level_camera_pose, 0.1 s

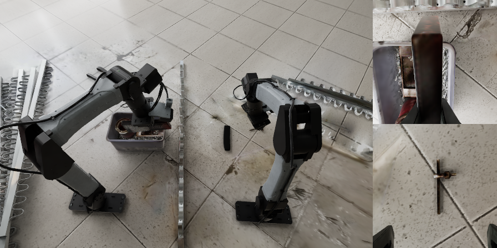R 314 743 522, 32 94 11, 30 1 -95, 83. L -125 624 425, 15 98 12, 0 12 -99, 15. Camera 828, 1 83 56, 100 -1 0
R579686380532594511530501405083 L469656356515598512500512401015

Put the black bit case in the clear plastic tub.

R579686380532594510530500405084 L466657357511599513499513401000
